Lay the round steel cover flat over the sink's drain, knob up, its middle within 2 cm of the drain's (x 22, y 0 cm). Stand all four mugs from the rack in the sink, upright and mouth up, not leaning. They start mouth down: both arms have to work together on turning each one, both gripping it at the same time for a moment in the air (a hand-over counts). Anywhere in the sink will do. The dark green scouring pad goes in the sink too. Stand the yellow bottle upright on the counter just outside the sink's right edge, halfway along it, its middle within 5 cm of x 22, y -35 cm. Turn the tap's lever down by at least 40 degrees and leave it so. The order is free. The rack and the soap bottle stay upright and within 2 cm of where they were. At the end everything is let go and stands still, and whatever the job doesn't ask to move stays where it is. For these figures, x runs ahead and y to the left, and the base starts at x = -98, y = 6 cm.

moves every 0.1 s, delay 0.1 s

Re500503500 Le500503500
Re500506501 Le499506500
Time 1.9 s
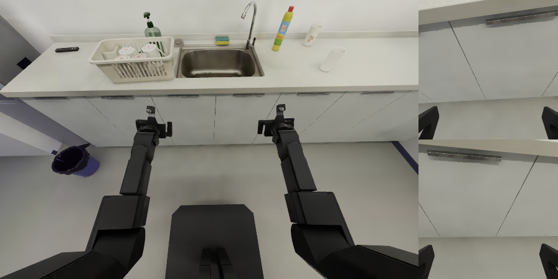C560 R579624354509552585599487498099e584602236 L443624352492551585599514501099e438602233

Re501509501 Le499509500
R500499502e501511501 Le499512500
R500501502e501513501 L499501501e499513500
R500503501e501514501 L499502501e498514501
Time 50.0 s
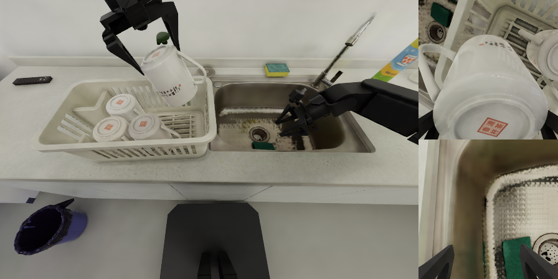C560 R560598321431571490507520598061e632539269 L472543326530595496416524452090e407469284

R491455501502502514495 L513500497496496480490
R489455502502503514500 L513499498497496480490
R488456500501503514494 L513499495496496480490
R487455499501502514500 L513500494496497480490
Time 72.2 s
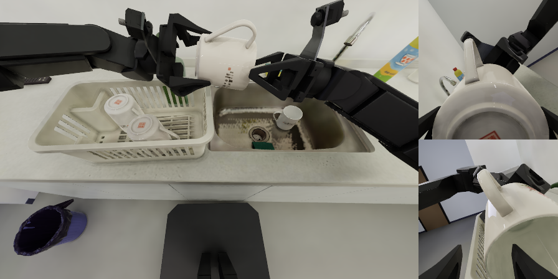C560 R516537311401487502497534594046e627552270 L500537320598492484491554416090e392510289

R492499499
R496500498
R498501498
R499501499500500499460
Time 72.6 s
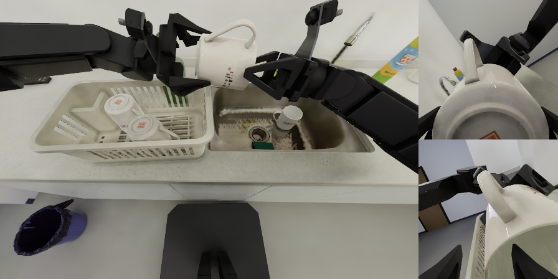C560 R514537311401487502497534594046e625553271 L500537320598492484491554416090e392510289

R499501500500500499460
R500501499500499499467
R500501499500499499488
R500501500500500499493
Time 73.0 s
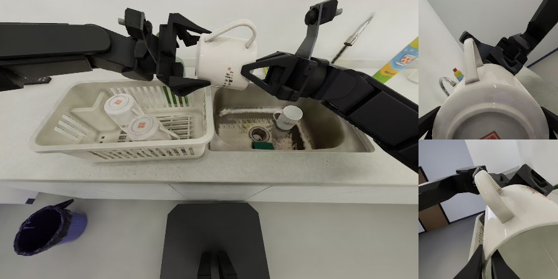C560 R513536311401487502497534594007e625553271 L500537320598491484491554416090e392510289

R500501500499500499493
R500501499500500500493
hold
hold
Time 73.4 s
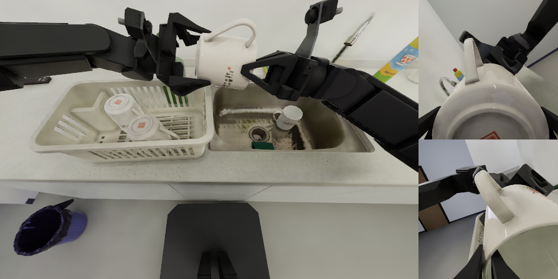C560 R513536311401487502497534594007e626552271 L500537320598491484491554416090e392510289

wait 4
R513507499500499497493 L500501500499500500514
R527514500500499494493 L500501500500500500511
R535518503499500493493 L498501502500499500510
R535523509499502490494 L487502501
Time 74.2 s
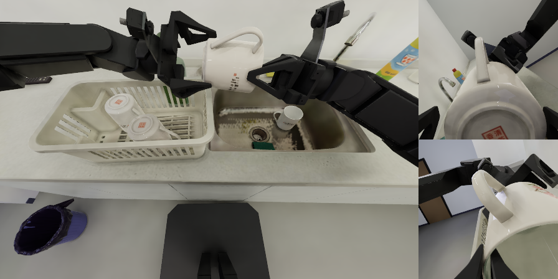C560 R518539309400493498496532595006e628550269 L501537319598491484491554416099e392510289

R530526511499501488494 L476502499499500502500
R526521512500501489494 L471503500499499503500
R527519513501501489494 L476505501501499507500
R528519513502501488494 L483509498500501510500
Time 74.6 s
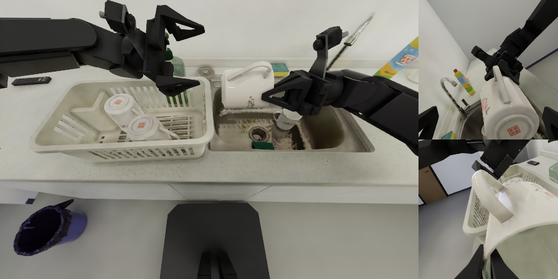C560 R528551309401511495499534594006e633544264 L494535319598492483490553416100e389508285

R527518514502502489494 L486508498500501510500
R528519513502501488494 L485510498500501511500
R529520513502500487494 L483511497500501512500
R527518513502501488494 L485510498500500510500
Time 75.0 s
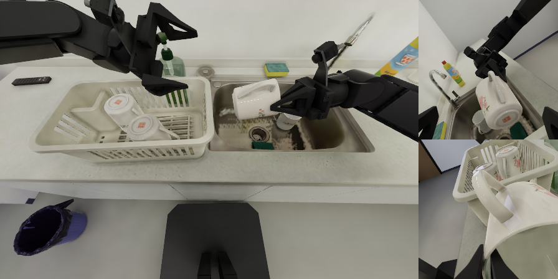C560 R537562310405529491501532595006e635541262 L489536317598505480480551417100e387504283

R528519514502502488494 L484511497500500510500e493497491
R529520513503501488494 L483513496500501511500
R527518513503501489494e502499497 L485509497500501509500
R527518513502502489494 L485506498501501510500
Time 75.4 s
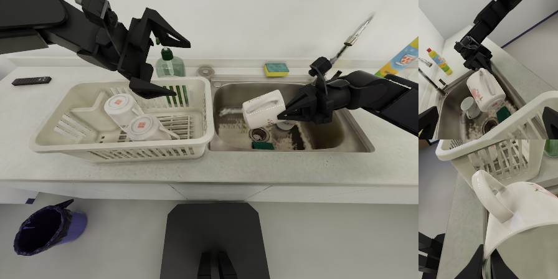C560 R546572312412547490504529596006e636538262 L485539315596517477472548417100e386501280

R528519513502502488494 L484509497500501511500
R527519511502501489494 L484510498500500510500
R528520511502501488494 L484512497500500511500
R529520513502501487494 L484511496500501511500
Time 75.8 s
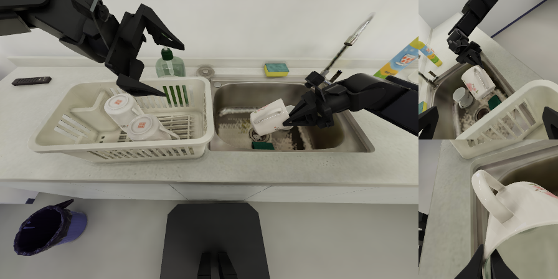C560 R555582313423563489507526596006e636538261 L481540314592530475463544418100e385498278

R527517512502501489494 L484509496500501510500
R527517513502501489494 L484510497500500510500
R528520512503501487494 L482512496500500511500
R525518512502501489494 L484510496499501510500
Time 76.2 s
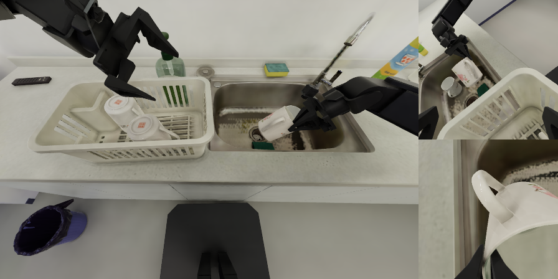C560 R566592315437577488509523597006e636538262 L476542312587542473456539419100e385494277

R525518511502500489494 L484510496499501510500
R527521511502500488494 L484512497500501511500
R523519512502501490494 L486511497500501511500
R521520511502501489494 L487511496500501511500
